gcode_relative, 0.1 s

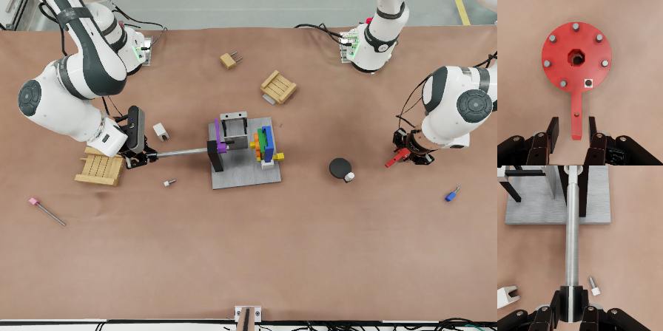R 514 -292 176, -4 33 -94, 99 12 0, 26. L 482 534 96, -9 11 -99, 81 59 -1, 38. Camera 827 30 932, -34 -2 -94, 0 100 -2

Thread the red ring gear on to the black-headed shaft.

T1 G91 G1 X0.0 Y0.0 Z0.0 A0.0 B0.0 C0.0 S0.0
T2 G91 G1 X-0.3 Y0.4 Z-0.3 A-0.1 B0.1 C-0.2 S37.6
